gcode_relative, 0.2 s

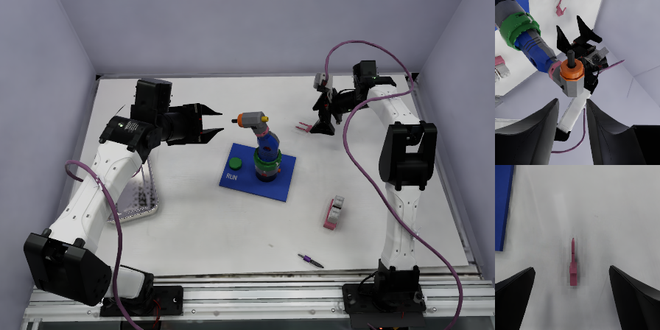R 521 -175 77, 18 82 -54, 98 -21 0, 85. L 349 113 291, 57 -50 -65, 78 7 62, 31. Camera -155 47 969, 50 -1 -87, -1 -100 1

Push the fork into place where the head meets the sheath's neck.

T1 G91 G1 X0.0 Y0.0 Z0.0 A-0.1 B-0.1 C-0.1 S85.6
T2 G91 G1 X0.0 Y0.0 Z0.0 A0.0 B0.0 C0.0 S31.6
